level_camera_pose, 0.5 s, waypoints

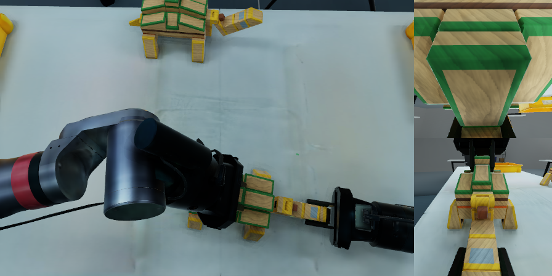R 227 570 6, -96 19 19, 19 0 98, 31. L 61 493 35, 60 79 -11, 19 -1 98, 31. Camera 623, 1 96 29, 100 -1 0
R557642251404519519519500598031 L515623259560579489519499598031

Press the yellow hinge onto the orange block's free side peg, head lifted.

R556642252403519518519500598000 L515623259560579489519499598000
